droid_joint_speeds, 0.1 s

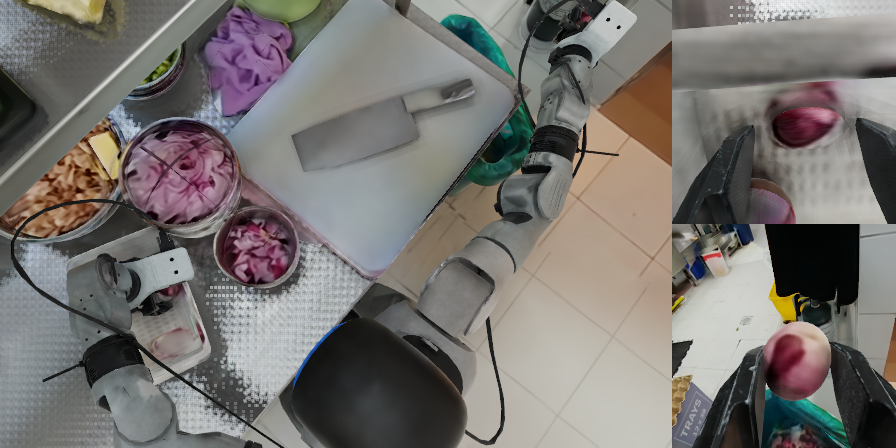R joints 6 -67 -49 59 67 13 -7, 81 -665 98, 24 -93 -27, -95 -17 -27, 32. L joints -100 38 -105 44 -32 -10 -77, 350 93 15, -9 -15 -98, -87 50 0, 53. Camera 75 -4 870, 14 -18 -97, -79 -62 0

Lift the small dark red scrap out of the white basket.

[0.03, 0.02, -0.01, -0.06, 0.01, 0.01, -0.04, 1.00, -0.01, 0.00, -0.04, 0.00, -0.05, 0.00, 0.02, 0.35]
